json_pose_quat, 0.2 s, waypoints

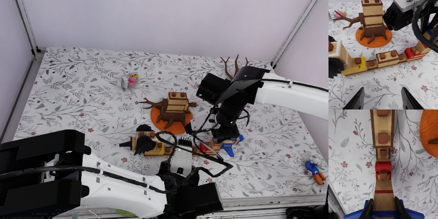R 245 -92 105, 1 -6 -100, 100 0 1, 31. L 154 45 103, 81 -26 -53, -26 -96 6, 53. Camera -122 206 699, 62 -18 -77, -10 -98 15
{"right": {"position": [0.245, -0.092, 0.105], "rotation": [0.026, 0.708, 0.705, -0.018], "gripper": 0.031}, "left": {"position": [0.154, 0.045, 0.103], "rotation": [0.091, 0.867, -0.103, 0.478], "gripper": 0.053}}

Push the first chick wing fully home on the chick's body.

{"right": {"position": [0.243, -0.099, 0.086], "rotation": [0.005, 0.716, 0.698, -0.028], "gripper": 0.018}}
